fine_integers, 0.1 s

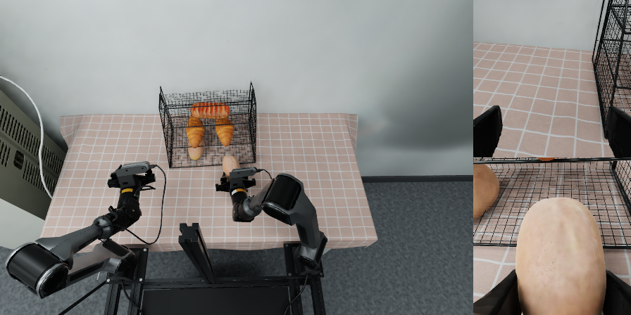R 307 -61 46, 87 13 -48, 14 -99 -1, 55. L 286 273 160, 92 12 -36, 13 -99 -1, 80. Camera -172 -42 1003, 50 -3 -87, -3 -100 2
30710,-6095,4642,-26264,-1793,-15500,5474,28552,27285,15970,-25247,-1561,-17255,7979

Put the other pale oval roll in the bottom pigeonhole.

31013,-5505,4440,-26248,-1569,-15953,1433,28558,27295,15976,-25242,-1559,-17257,8034
